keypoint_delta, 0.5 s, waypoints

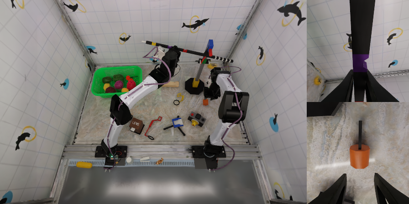R 347 865 515, 0 100 0, 99 0 -15, 36. L 101 558 666, 25 2 97, 19 -98 -2, 14. Camera 945, -3 87 50, 100 4 0

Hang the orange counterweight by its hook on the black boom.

R500534500477500504523500495 L500500500497514500502486499
